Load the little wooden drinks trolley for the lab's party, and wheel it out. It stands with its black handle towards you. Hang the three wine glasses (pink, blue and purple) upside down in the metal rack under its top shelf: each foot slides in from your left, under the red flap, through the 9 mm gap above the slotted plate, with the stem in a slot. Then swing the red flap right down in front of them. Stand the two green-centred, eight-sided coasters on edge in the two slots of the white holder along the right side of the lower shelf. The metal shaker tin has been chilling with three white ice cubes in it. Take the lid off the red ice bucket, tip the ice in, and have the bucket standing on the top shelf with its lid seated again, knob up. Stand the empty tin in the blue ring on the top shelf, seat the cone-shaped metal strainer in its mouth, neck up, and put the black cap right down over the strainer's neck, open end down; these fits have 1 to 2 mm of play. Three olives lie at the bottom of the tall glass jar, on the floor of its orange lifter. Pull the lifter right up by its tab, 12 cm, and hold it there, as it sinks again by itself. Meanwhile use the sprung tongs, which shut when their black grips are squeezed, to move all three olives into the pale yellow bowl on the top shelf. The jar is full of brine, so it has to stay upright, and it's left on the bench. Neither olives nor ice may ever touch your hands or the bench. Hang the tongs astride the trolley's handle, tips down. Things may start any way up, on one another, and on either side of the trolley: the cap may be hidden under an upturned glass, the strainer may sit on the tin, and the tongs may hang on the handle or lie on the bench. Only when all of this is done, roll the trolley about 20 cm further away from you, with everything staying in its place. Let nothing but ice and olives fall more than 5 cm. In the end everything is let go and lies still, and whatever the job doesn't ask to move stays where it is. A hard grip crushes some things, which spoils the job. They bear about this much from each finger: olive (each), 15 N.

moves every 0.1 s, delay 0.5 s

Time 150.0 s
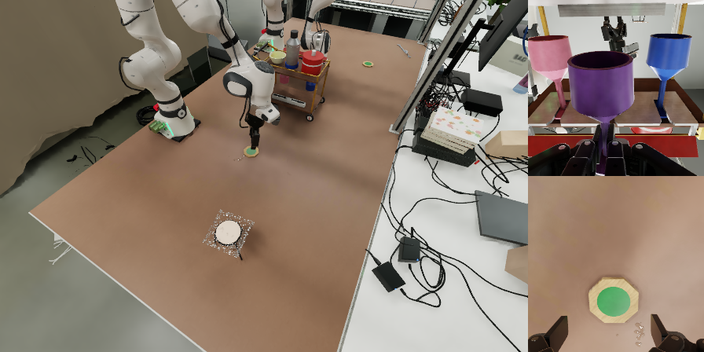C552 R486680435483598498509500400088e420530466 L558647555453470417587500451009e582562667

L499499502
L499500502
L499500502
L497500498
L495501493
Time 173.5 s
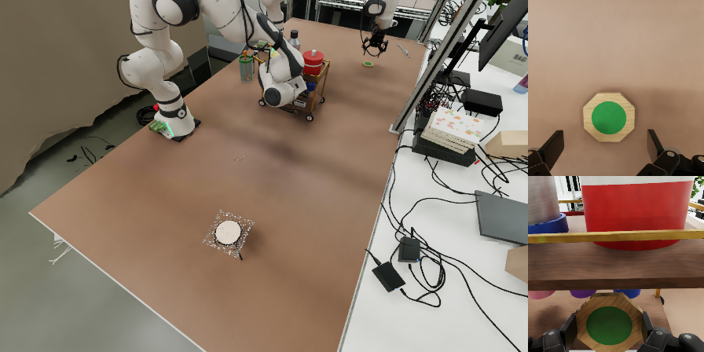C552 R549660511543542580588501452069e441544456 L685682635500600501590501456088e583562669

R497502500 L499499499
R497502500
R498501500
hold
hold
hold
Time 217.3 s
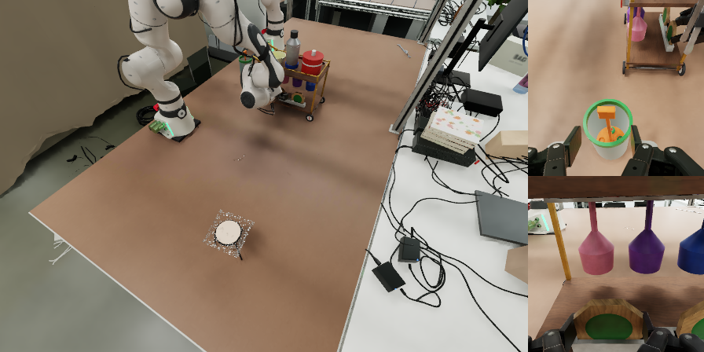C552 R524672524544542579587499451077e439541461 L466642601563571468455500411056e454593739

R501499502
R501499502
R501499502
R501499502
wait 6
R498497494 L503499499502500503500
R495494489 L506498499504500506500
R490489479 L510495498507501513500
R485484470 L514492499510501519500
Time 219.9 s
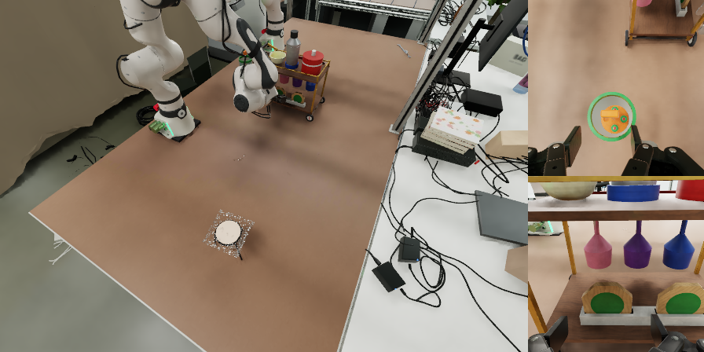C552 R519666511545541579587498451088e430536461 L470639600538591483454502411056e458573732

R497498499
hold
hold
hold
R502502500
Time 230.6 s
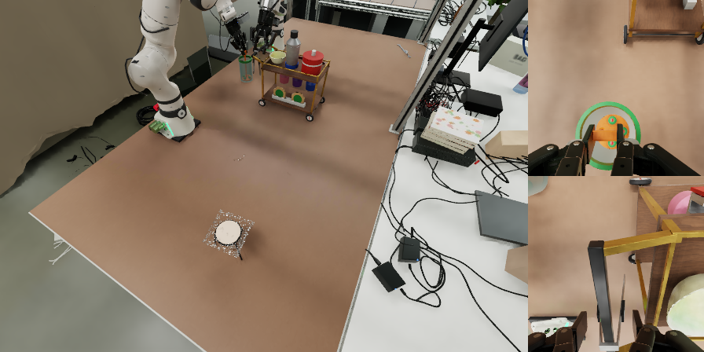C552 R496633546474586457587501450052e443543487 L476653597538591480453500412027e455576729

R495503495
R496500497
R496498498
R497498499
R497498499
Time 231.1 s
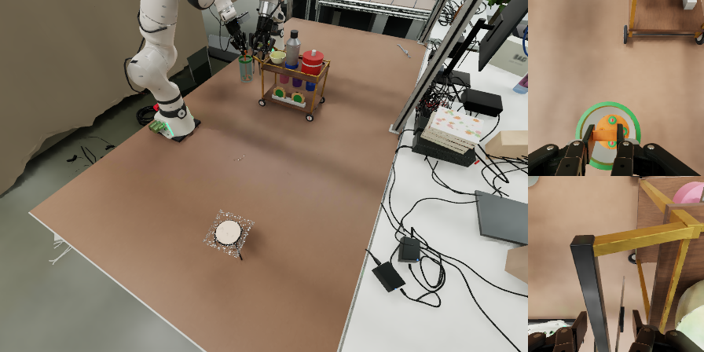C552 R495637544474586456587501450052e442542486 L476653597538590480453500412027e455576729

R497498499
R497498499
R498499499
hold
hold
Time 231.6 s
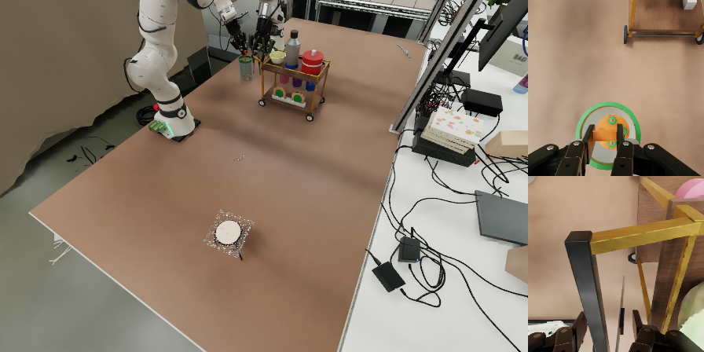C552 R494638543474586456587501450052e441541485 L476653597538590480453500412027e455576729

hold
hold
hold
R500499499
R500499497
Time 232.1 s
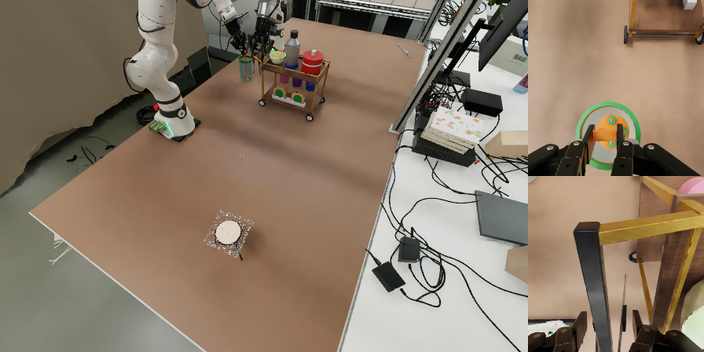C552 R493637543475586456587500451052e441541484 L476653597538590480453500412027e455576729

R500499497
R500499498
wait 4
R499500500500500499481
R499500500500500499481
R499500499500500499485
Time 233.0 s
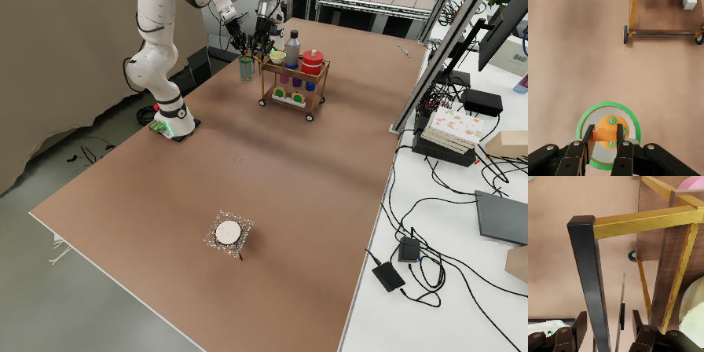C552 R493637542475586456587501451052e440540484 L476653597538590480453500412027e455576729

R500499499500500500495
hold
hold
hold
hold
hold
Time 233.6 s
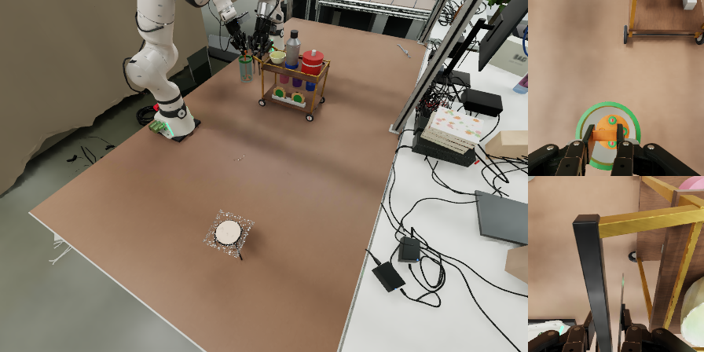C552 R493637542475587456587500451034e440540484 L476653597538590480453500412027e456576729

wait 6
R500490501 L500492500
R500480501 L500484500
R500466500 L499475500
R500455498 L499470500
R500449497 L498467499
R500447496 L498467499
R499448496 L497467498
R499449496 L497467498
R499449496 L497467497
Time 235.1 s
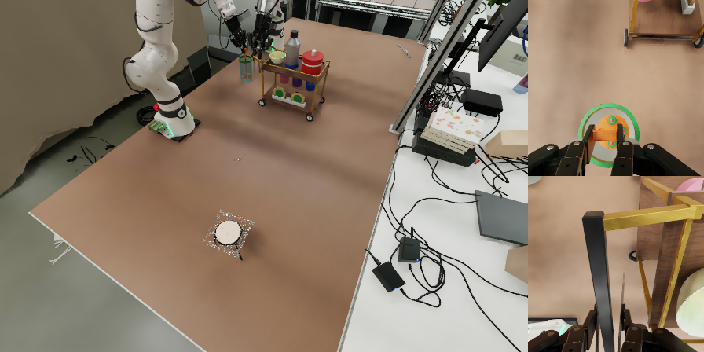C552 R493631543475587458587501451034e438538484 L477648597538590480454499411027e456575730

R500450496 L497467497
R498453499499503501500 L496466497
R497456502499506502500 L496466497
R493467511498514503500 L496469497
R491477520497522504500 L496473496502502500490
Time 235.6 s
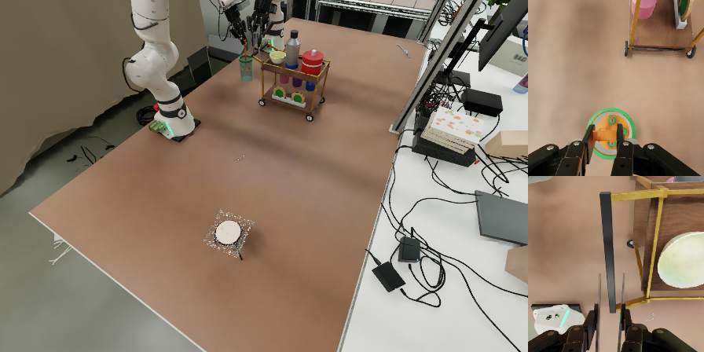C552 R493613543476587457587500451034e433536486 L477636597538590480455499411027e458573731

R488496534497533506500 L495482496502502500490
R487512545497541508500 L495489496502502500490
R488530553497546509500 L495494496502502501490
R489541556496548511500 L496496496502502501490
R492551561496548510500 L496496496502502501490
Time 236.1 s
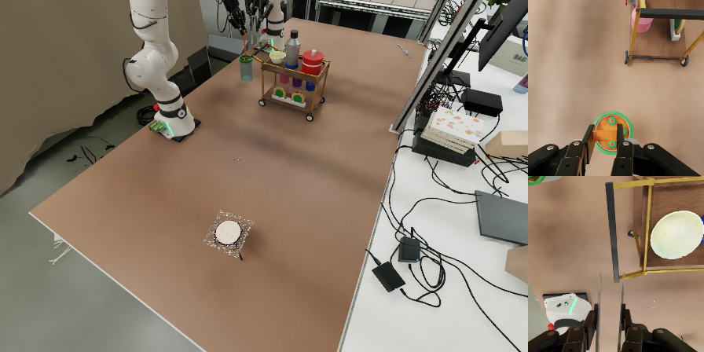C552 R492599544474587458584500446034e432535487 L477626598538590480456499410027e459571731

R493556564495549510500 L496497496502502501490
R494561566494548509500 L496498497
R493566566494547509500e518518508 L497499498
R495563559493542508500e513515509 L497500499
R496559552493537507500 L498501499
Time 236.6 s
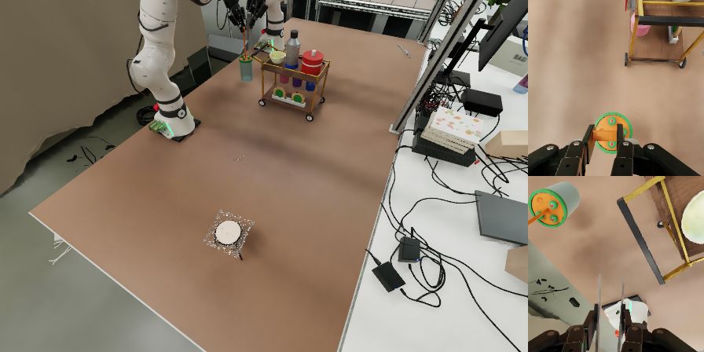C552 R485605562450584480544505410034e442542491 L477623597539590480455499411027e459570731

R497545538493527505500
R498534527494520504500
R498522516495513503500
R498515508495508503500
R497511504495505502500
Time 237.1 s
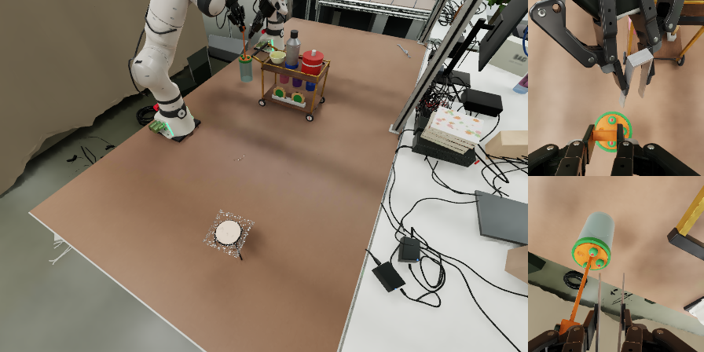C552 R485626586438578511490506401034e449549492 L476622597537591481454500411027e459569730

R497510503496504502500
R497510503496503502500
R496510503496503502500
R496510502497502502500
R497508502
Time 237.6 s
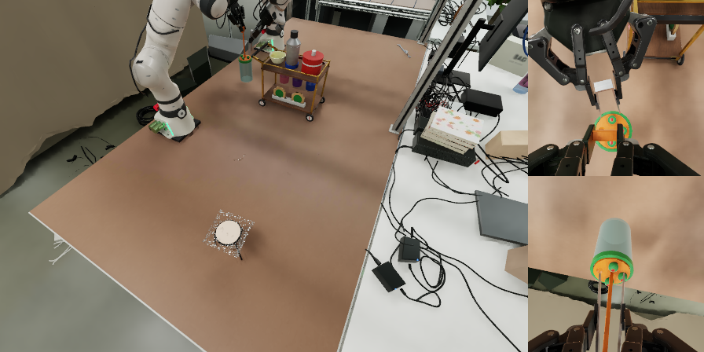C552 R486632592439577518475504403034e450551493 L476622597537591481454500411027e460568729

R499505501
hold
hold
R502498500
R501497500
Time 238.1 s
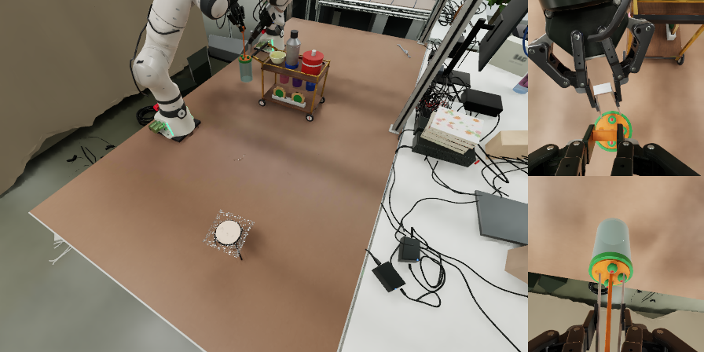C552 R485634593438577517473500404034e451551494 L476622597537591481454500411027e459568729

R501497500
R501497500
R501497500
R501498500
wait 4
R496502500
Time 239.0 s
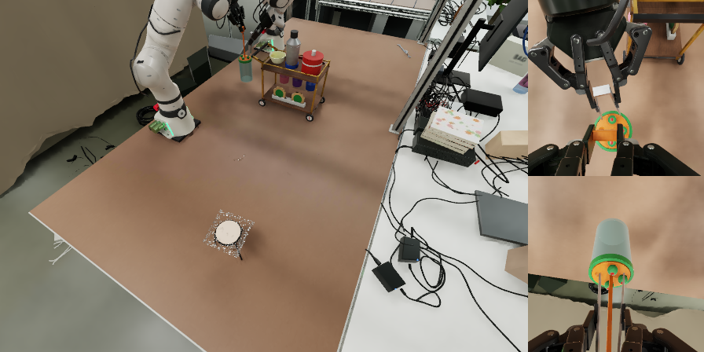C552 R485635593438577518472500404034e451552494 L476622597537591481454501411027e459568729

R494505500
R493508500
R492511500
R492513500
R494513501
R495513501
R496513501
R497513501
R497513500
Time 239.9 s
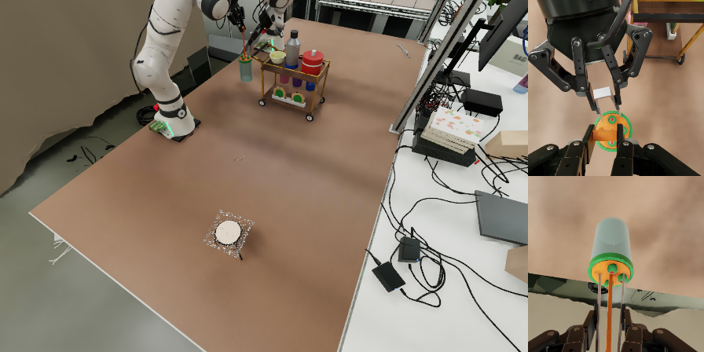C552 R484636593438576517473500404034e451552494 L476622597537591481454501411027e459568729

R498511500
R499509500
R499508500
R500507500
R500507500
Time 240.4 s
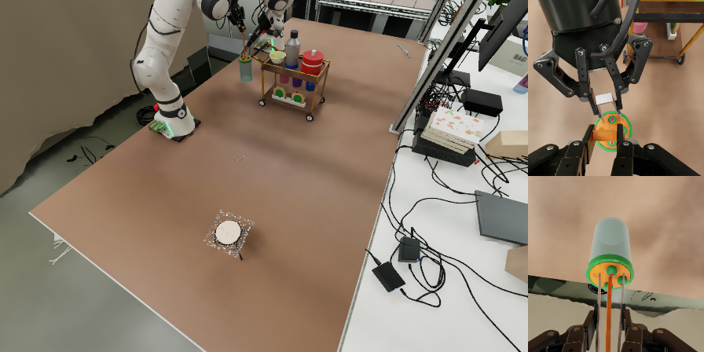C552 R483638594438576517473499404034e451552494 L476622597537591481454500411027e459569729

R499507499
R500505499500499499493
R500503498500499499493
R501501498500499499495
R502500499
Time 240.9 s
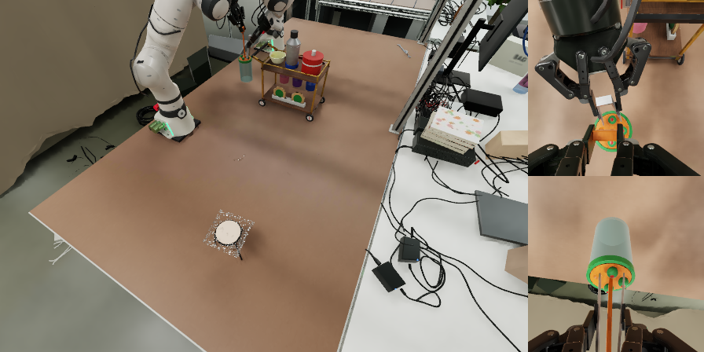C552 R482639594438576518472499404034e451552494 L476622597537591481454500411027e459569729

hold
hold
hold
hold
hold
